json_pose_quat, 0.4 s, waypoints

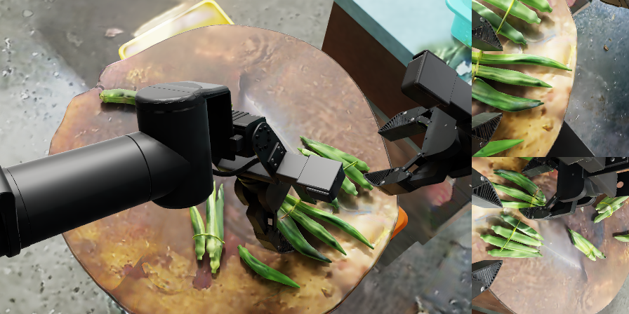R 401 -249 273, 29 41 -86, 82 -57 0, 69. L 357 -135 155, -31 -37 -88, -77 63 1, 80. Camera 148 11 957, 39 -9 -92, -21 -98 0
{"right": {"position": [0.401, -0.249, 0.273], "rotation": [0.121, -0.855, -0.449, -0.231], "gripper": 0.069}, "left": {"position": [0.357, -0.135, 0.155], "rotation": [0.226, 0.415, -0.875, 0.103], "gripper": 0.080}}

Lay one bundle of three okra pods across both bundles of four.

{"right": {"gripper": 0.065}, "left": {"position": [0.369, -0.121, 0.216], "rotation": [0.225, 0.415, -0.875, 0.107], "gripper": 0.079}}
